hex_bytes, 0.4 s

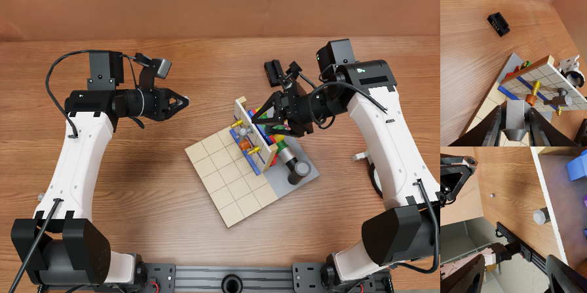R 93 617 288, -80 59 -5, 59 80 0, 57. L -91 643 357, 74 57 35, 66 -57 -48, 24. Camera 888, 0 93 36, 100 0 0

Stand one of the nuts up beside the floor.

80080080080080080061E7B19FA8B67147AD7AFFFF
